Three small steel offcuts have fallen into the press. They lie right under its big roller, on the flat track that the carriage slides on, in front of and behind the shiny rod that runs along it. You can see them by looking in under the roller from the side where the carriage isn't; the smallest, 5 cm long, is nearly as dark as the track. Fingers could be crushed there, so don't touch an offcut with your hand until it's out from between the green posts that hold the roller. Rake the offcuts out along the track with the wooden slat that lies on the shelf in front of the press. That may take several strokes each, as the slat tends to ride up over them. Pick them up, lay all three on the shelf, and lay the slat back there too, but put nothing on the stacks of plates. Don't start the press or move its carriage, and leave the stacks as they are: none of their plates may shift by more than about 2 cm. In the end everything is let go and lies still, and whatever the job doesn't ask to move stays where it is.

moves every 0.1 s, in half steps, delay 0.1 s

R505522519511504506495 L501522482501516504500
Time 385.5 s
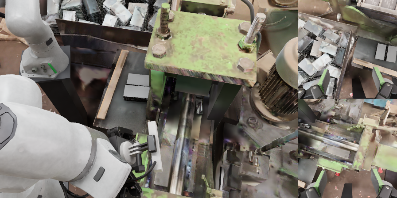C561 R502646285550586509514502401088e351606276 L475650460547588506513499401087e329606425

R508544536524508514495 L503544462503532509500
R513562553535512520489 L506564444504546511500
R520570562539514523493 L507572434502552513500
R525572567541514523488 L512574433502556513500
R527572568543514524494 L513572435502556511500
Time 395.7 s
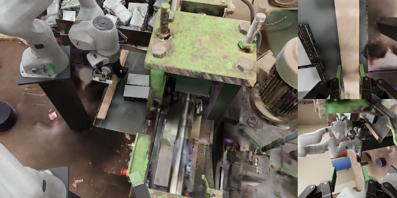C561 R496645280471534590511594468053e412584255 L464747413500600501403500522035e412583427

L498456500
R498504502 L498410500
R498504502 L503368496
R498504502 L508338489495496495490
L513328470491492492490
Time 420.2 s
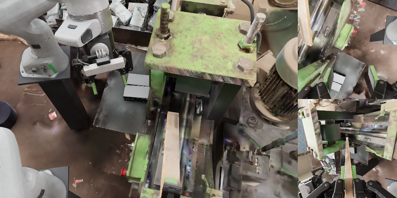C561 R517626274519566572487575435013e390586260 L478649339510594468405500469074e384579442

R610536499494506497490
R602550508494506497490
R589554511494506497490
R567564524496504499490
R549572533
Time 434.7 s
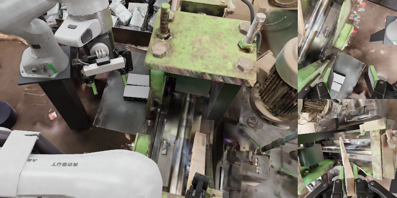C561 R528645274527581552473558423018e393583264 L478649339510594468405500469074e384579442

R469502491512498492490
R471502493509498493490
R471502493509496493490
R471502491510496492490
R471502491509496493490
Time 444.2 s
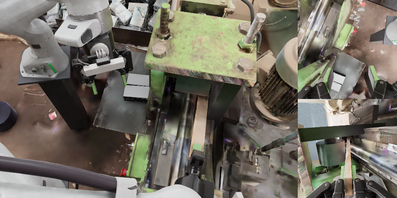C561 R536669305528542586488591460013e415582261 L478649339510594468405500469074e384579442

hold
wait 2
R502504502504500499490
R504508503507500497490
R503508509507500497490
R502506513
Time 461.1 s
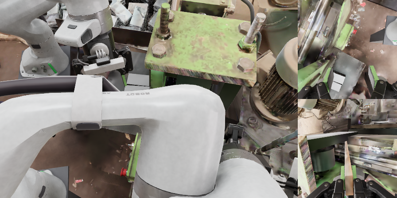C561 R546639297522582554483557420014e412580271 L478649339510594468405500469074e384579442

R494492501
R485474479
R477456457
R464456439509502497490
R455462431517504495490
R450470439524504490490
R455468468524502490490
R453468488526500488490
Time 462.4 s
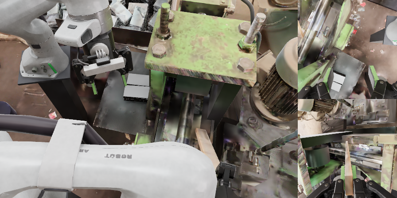C561 R540641280524578558481562424013e406581266 L478649339510594468405500469074e384579442

R472456509531502485490
R472456509529502483490
R476456512527502484490
R479454517525502486490
R482452521523502486490
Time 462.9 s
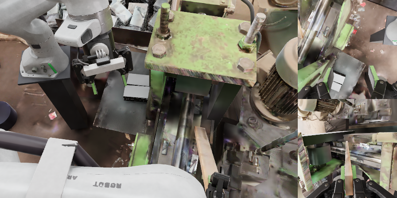C561 R537642277526575561482566427013e404582265 L478649339510594468405500469074e384579442

R486452522520502487490
R488452522520502487490
R488452522520502487490
R487456518518502487490
R488462512514500490490
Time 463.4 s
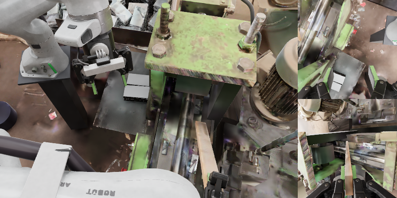C561 R537639279528571565483570431013e402582263 L478649339510594468405500469074e384579442

R489468506510500492490
R493476503505500495490
R500488500
R504498501
R508504501
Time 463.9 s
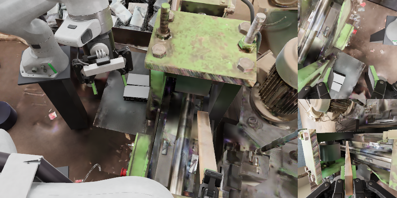C561 R535635280531566568486574434013e397583261 L478649339510594468405500469074e384579442

R508506501
R506504499
R507504495
R505504495
R505504495
R505504495
R505504495
R505502497
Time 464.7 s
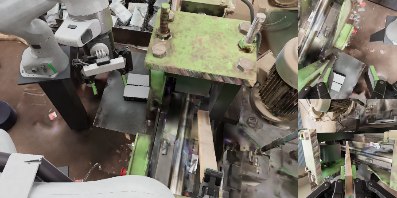C561 R535635280530566568486574434013e398583261 L478649339510594468405500469074e384579442

R505500497
R505498497
R503498496
hold
hold
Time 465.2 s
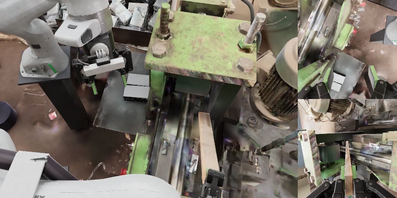C561 R536636280531567568486573434013e399583261 L478649339510594468405500469074e384579442

R496498501
R496498501
R496498501
R496498501
R496500501
R501514527504498501490
R505530552506498499490
R508536558506498499490
R514548571507498497490
R517556576507498495490
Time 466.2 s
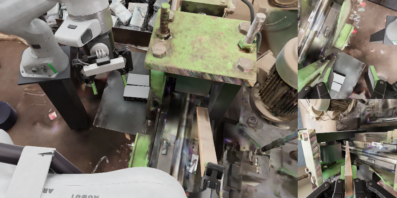C561 R536639286529565570484575436013e400583262 L478649339510594468405500469074e384579442

R516546562505498493490
R514546559505498493490
R513542555503498492490
R510536548503500492490
R510532548501500492490
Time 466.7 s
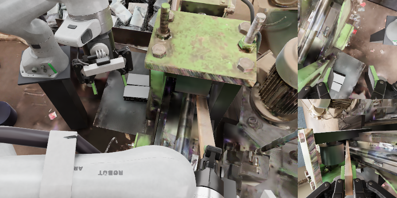C561 R539646297529563572484578439013e403582262 L478649339510594468405500469074e384579442

R509528544501498492490
R507524540499498492490
R507520530499498492490
R505514519499498492490
R504510511499498492490
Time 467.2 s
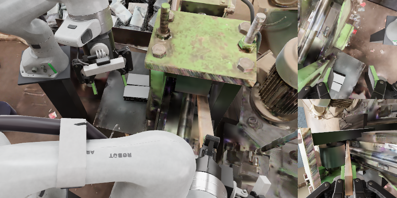C561 R539649303529562573484578440013e404582263 L478649339510594468405500469074e384579442

R503516507497498491490
R503520507497498491490
R503526507497498491490
R503528507497498493490
R505524509489498494490
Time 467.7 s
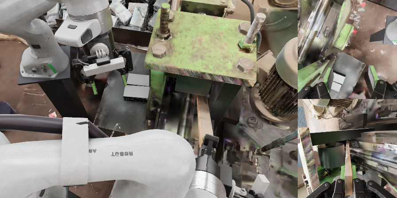C561 R539651303529563572484578439013e404582263 L478649339510594468405500469074e384579442

R506516511480498497490
R506512511483498495490
R503510505484500497490
R503510496490500498490
R502512490490502498490
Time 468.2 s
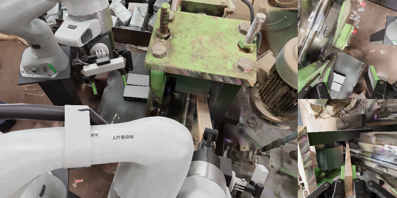C561 R540651306528566570486575435013e405582264 L478649339510594468405500469074e384579442

R502514488492502499490
R502514488492502499490
R500514490492500499490
R499512494494500499490
R499512494
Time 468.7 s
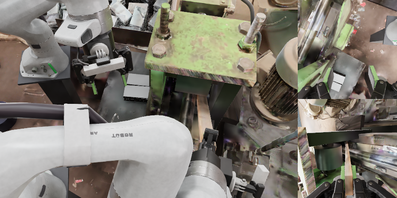C561 R540651306529567569486574434013e405582265 L478649339510594468405500469074e384579442

R499512494
R499512494
R497510495
R497510495
R499510496
R498510498
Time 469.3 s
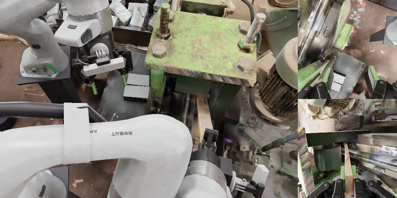C561 R540652305529567568486573433014e404582265 L478649339510594468405500469074e384579442

R498508498
R498506500
R498504502
R498502502
R497502504
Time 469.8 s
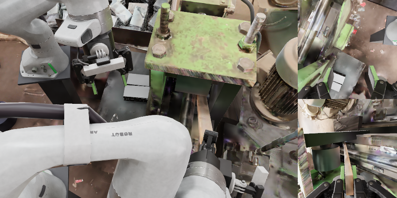C561 R540653304530568567486573433015e404582265 L478649339510594468405500469074e384579442

R497502504
R497502504
R497502504
R497502504
R497502504
R497502504
R497502504
R488498498496500499490
R481494495492500499490
R478488488492500499490
R479480482494500499484
R480474472496500501484
R483470469496500501483
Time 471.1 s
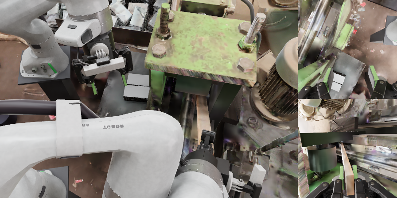C561 R539653302531572562486568428018e402582265 L478649339510594468405500469074e384579442

R483466467495498503490
R482462462495498503490
R483460456495498503490
R482458452
R482456454497496504490
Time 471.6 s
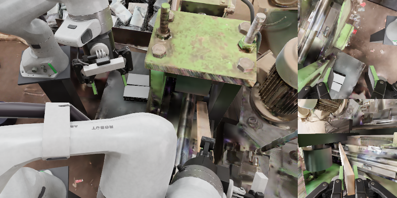C561 R538651295531576557485564424019e400582265 L478649339510594468405500469074e384579442

R481454458497496506490
R482452462495496505490
R483450469495496505490
R481450470495496505490
R480452472495496505490
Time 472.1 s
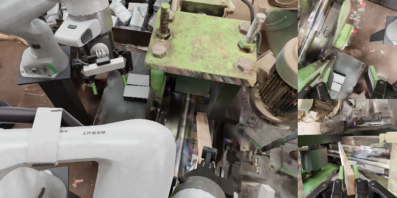C561 R537647288530580553484559421019e398582265 L478649339510594468405500469074e384579442

R480454474495496505490
R479458478497496506490
R479464480499496506490
R479470480501496504490
R480474484503496505490
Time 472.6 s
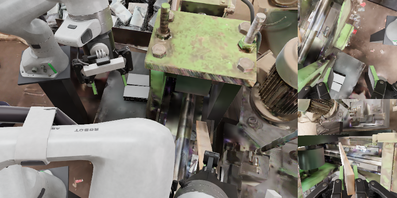C561 R536644283530582549484555418019e398582266 L478649339510594468405500469074e384579442

R480476488503496505490
R481478493503496505490
R481478495503496505490
R481478495503496505490
R481478495503496505490
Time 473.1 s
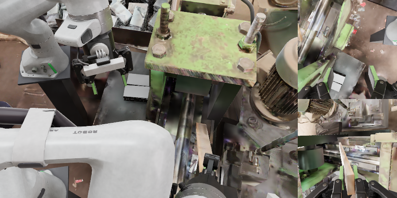C561 R536643282530582549483555418019e398582266 L478649339510594468405500469074e384579442

R482480497506496503490
R485484504506496503490
R488490508506496503490
R492496511
R496500511
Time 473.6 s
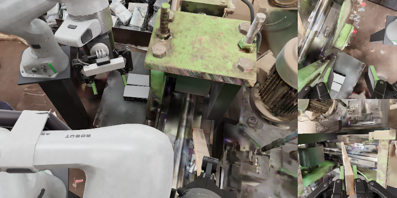C561 R534641281528582550483555418016e397582266 L478649339510594468405500469074e384579442

R498502510
R500502510
R500502510
R500502510
R500502510
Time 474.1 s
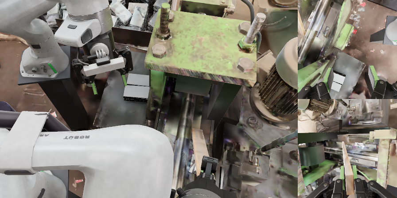C561 R534640281527582550483555418016e397582265 L478649339510594468405500469074e384579442

R501504508
R501504506
R501506506
R501506504
R501506504
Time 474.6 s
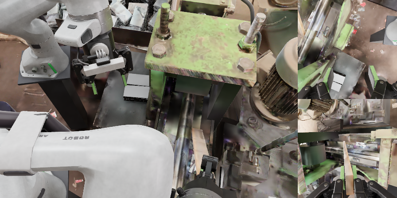C561 R534640282527582551483556419015e397582265 L478649339510594468405500469074e384579442

R500506502
R500506502
R500506500
R500506500
R500506500
R500506500
R502506500511498498490
R504506501521498496490
R507496497527498495490
R512484492528500493490
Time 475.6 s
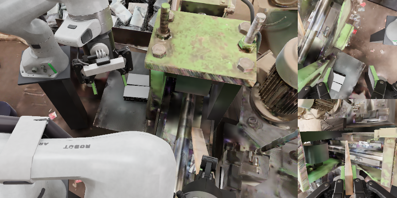C561 R533641283526577558484562423014e397583264 L478649339510594468405500469074e384579442

R514454468526502490490
R514428444524504490490
R513408425524504488490
R515416436518506489490
R494432440518504489490
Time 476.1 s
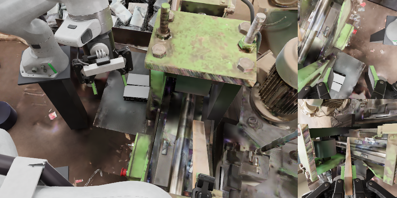C561 R531636276526567569485574434013e397584261 L478649339510594468405500469074e384579442

R473452447518502489490
R462460453518502489490
R444470458520502487490
R429476465521502485490
R417486473521500485490
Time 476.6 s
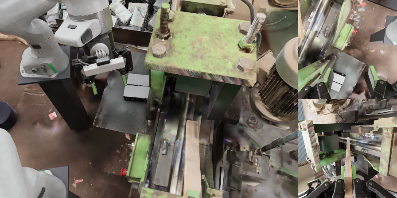C561 R523637269524562575486579440013e394585258 L478649339510594468405500469074e384579442

R434482480517502485490
R432484482515502486490
R428490479513502486490
R417498475512502488490
R435494475510502488490
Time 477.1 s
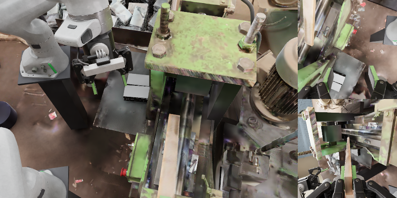C561 R509640267522554581489584447013e384589256 L478649339510594468405500469074e384579442

R432496482510500488490
R429500490512496488490
R420506494514494488490
R441500492510498488490
R455502514510492488490
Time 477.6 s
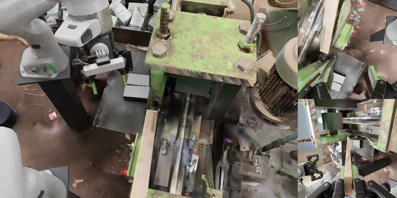C561 R495645268517546587493589454013e376593255 L478649339510594468405500469074e384579442

R463504536510484490490
R467508549510480492490
R485508560510476492490
R500506569510476492490
R510502569509476493490
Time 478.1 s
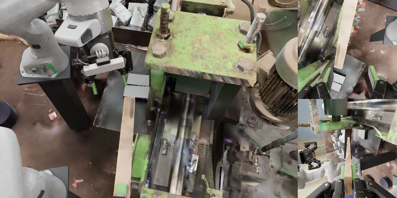C561 R488650279503540592501592460013e376595252 L478649339510594468405500469074e384579442

R514496547507484493490
R520492536507488493490 L501502494
R524490526507492493490 L502504490
R526492523507494495490 L502506486
R529492519507496495490 L503506484
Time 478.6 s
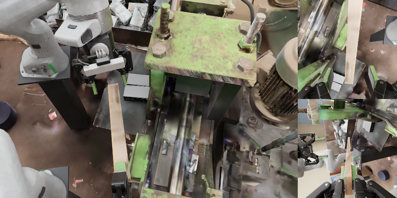C561 R487652291490536593507593464013e381595246 L478649338510594468405500469074e384579442

R530492515505498497490 L503508482
R529492509505500497490 L505508483
R530490505 L505508481
R530488503503502494490 L507510481
R530488501503502494490 L508510479
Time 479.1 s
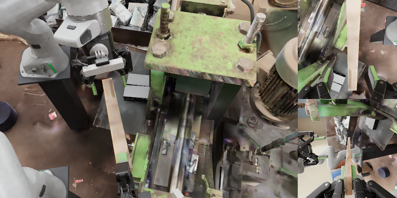C561 R488654296484535592509594466013e386594245 L477649338511594468405500469074e384579442

R530488503505502495490 L508512479
R531486497505504497490 L508512479
R530484491503506496490 L507512481
R531484487503508496490 L507510481
R529482485503508494490 L509510481
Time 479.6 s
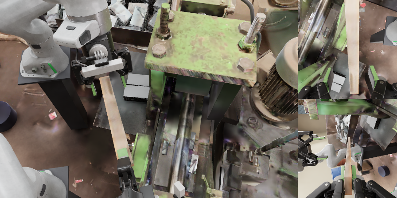C561 R488655298481534592510594467013e388593245 L477649337511594467405500469074e385579442

R529480483503508494490 L509508483
R529480483501508494490 L509506485
R527484484501508496490 L506500489
R518490489498506498490 L505494493
R509498493 L501492496
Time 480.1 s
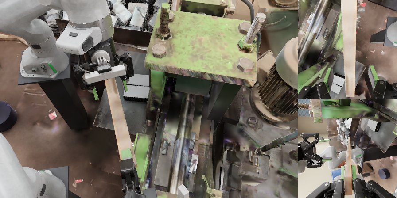C561 R491652297484533593511594468013e389593245 L479651335510594468405500469074e386579440

R503502496 L498494502
L495498503
L495500505
R497498504 L495500505
R497498504 L495500505
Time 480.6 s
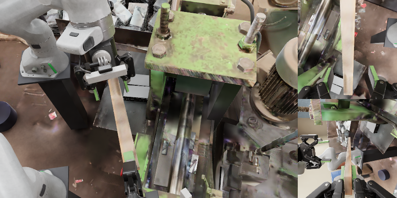C561 R492652296485534593510594467013e389592246 L479651335511594468405500469074e386579440

R497500504 L495500503
L495498503
L497498504
L498498502
hold
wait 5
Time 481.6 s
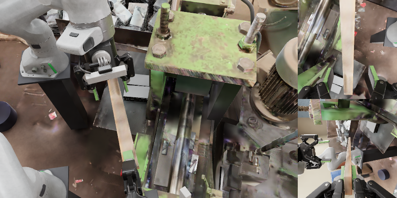C561 R491653296485534593510594467013e389592246 L479651335510594468405500469074e387579440

hold
L507526497496504497500
L514550492497508495500
L518558491495510493500
L520568487497510493493
L523568484497510495493
L524564480499508496493
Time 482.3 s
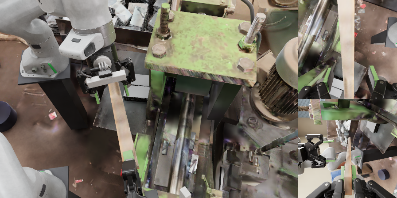C561 R491653296485534593510594467013e389592246 L479657334511593466404501471068e387579439

L523554482499508496500
L520546481498506498489
L518540481498506498489
L515536482498506498489
L513536482499506496500
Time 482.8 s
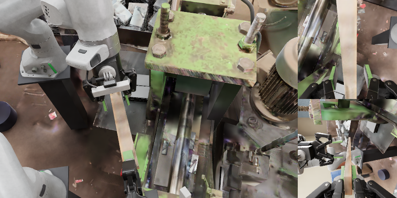C561 R491653296485534593510594467013e389592246 L481663333510593465404501473056e390579436

L513536484
L511536484
L511534484
L511528486
L510524488
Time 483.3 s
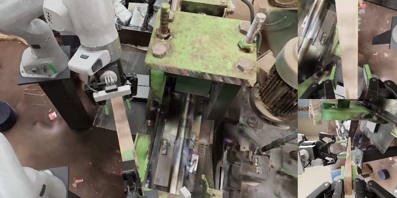C561 R491653296485534593510594467013e389592246 L481666332511593465404501473056e391579435

L510520490
L510518490
L508516491
L505512493
L505506497
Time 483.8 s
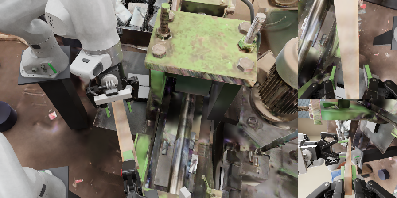C561 R491653296485534593510594467013e389592246 L482669330511593465403502475056e392579434

hold
L502496500
L500494500
L500494500
L498494500
L500494500
L498496500
L498496502
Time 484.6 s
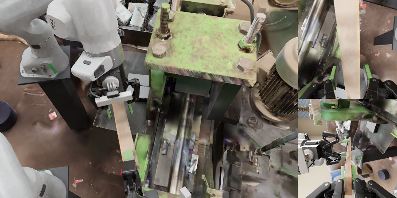C561 R491653296485534593511594467013e389592246 L483669330511593465403502475056e393579433

hold
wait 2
L498498502502498502460
L498498502502498502460
L498500502502498502460
L498500502500498502460
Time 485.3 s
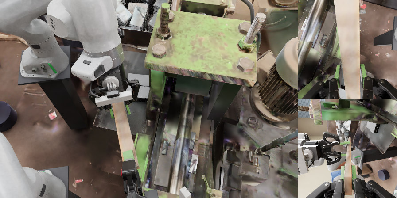C561 R491652296486534593511594467013e389592246 L483669330511593465403502475035e393579433

L500500502500498500464
L500500502500498500464
L500500502500498500464
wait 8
R500500500500500500535
R500500500500500500535
